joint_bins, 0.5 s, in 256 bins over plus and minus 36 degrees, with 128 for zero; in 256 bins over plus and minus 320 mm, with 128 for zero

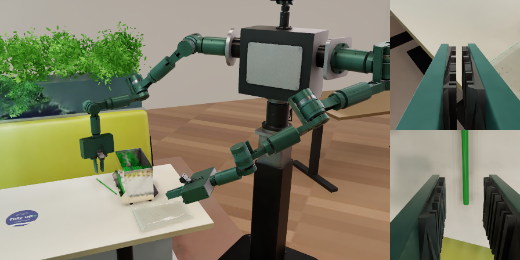R joints -96 41 115 -68 49 87 -92, 440 -688 65, 2 2 -100, 96 -28 2, 22. L joints 9 101 -130 20 -33 27 91, 625 -88 210, 30 -84 -45, -94 -34 0, 5. Torso joints 125. Base. Camera 1566 705 896, -76 -55 -34, -59 81 0

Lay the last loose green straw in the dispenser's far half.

141 135 113 144 117 117 119 72 128 128 128 128 128 128 128 11 128 128 128 128
